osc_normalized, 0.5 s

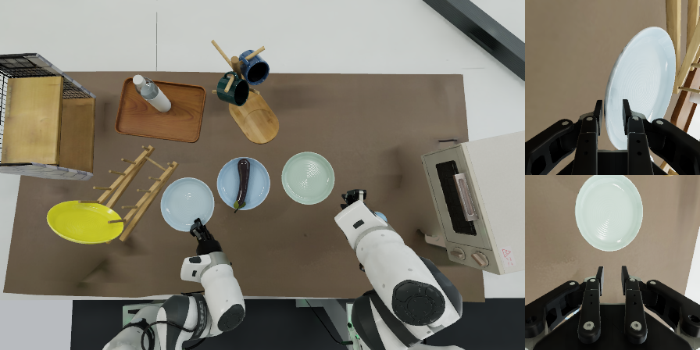R 448 -233 196, 42 -2 -91, 91 -5 42, 27. L 375 208 22, 58 41 -71, 59 38 71, 26. Camera 444 -6 866, 12 0 -99, 0 -100 0

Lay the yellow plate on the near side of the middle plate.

[0.000, 0.000, 0.000, 0.000, 0.000, 0.000, 0.38, -0.136, -0.050, 0.415, 0.001, 0.237, -0.174, 0.39]
